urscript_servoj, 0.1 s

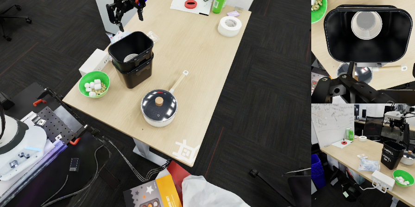R joints -41 11 38 -112 -19 119 105, 584 -88 332, -2 -18 -98, 99 -17 2, 88. Camera 210 -522 781, 34 29 -89, 64 -77 -1
servoj([-0.7188, 0.1940, 0.6676, -1.9472, -0.3342, 2.0683, 1.8341])
rq_move(0)

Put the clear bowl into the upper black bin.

halt
